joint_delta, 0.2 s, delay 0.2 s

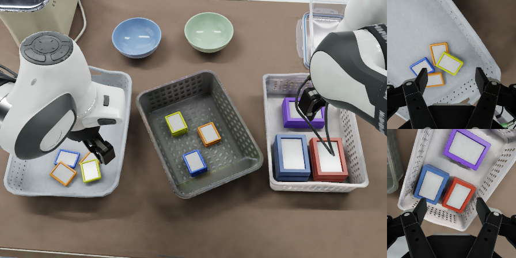R joints 0 -11 18 -129 5 118 -12, 453 -238 170, 0 -1 -100, 47 -88 0, 77. L joints -19 -25 -11 -151 -1 127 14, 357 250 109, 3 6 -100, -62 -78 -7, 70. Camera 11 -2 858, 48 4 -88, 8 -100 -1

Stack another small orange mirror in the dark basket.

L528406551400490535543501
